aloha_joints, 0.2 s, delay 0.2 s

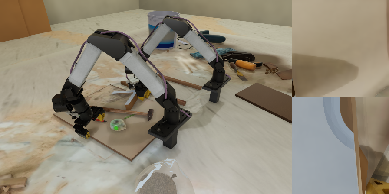R joints 31 138 85 -40 -17 19, 316 12 19, -20 23 -95, 18 -95 -26, 43. L joints 33 132 76 -45 18 28, 315 378 32, 2 -35 -94, 11 -93 35, 89. Camera -366 872 649, 53 -69 -49, -79 -62 0
[0.569, 2.305, 1.333, -0.779, 0.306, 0.484, 0.95, 0.533, 2.416, 1.490, -0.707, -0.305, 0.324, 0.45]

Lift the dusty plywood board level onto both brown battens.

[0.498, 2.204, 1.287, -0.883, 0.363, 0.429, 0.93, 0.560, 2.362, 1.515, -0.711, -0.363, 0.322, 0.42]
